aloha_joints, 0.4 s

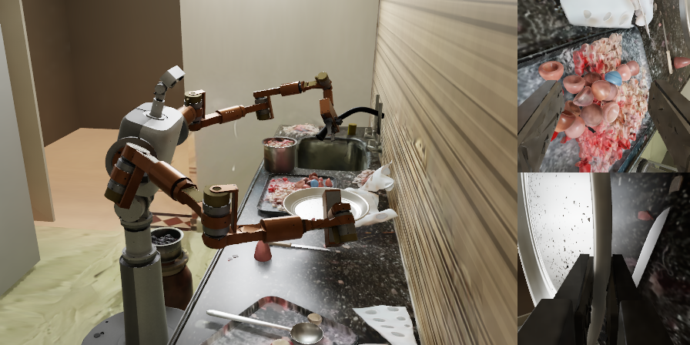R joints -7 33 28 -69 138 74 7, 603 -291 134, -7 83 -56, 9 -55 -83, 5. L joints -13 29 -23 -60 -136 83 1, 628 442 212, 7 -79 -61, -33 -59 73, 38. Camera 539 -1711 817, -10 93 -34, 99 11 0
[-0.224, 0.498, -0.396, -1.039, -2.373, 1.453, 0.016, 0.46, -0.119, 0.571, 0.492, -1.196, 2.408, 1.292, 0.127, 0.06]

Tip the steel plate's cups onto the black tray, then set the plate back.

[-0.224, 0.498, -0.396, -1.039, -2.373, 1.453, 0.016, 0.45, -0.163, 0.487, 0.514, -0.986, 2.451, 1.552, -0.094, 0.00]
